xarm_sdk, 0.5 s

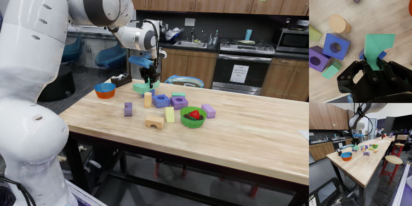R 681 43 66, 0 3 -100, 26 97 3, 34. Camera -141 -401 478, 78 38 -49, 45 -89 2
arm.set_servo_cartesian([681.2, 43.0, 66.0, 178.1, -0.6, 165.1])
arm.set_gripper_position(330)

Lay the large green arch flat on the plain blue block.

arm.set_servo_cartesian([686.0, 43.3, 65.4, 178.1, -0.4, 164.7])
arm.set_gripper_position(5)
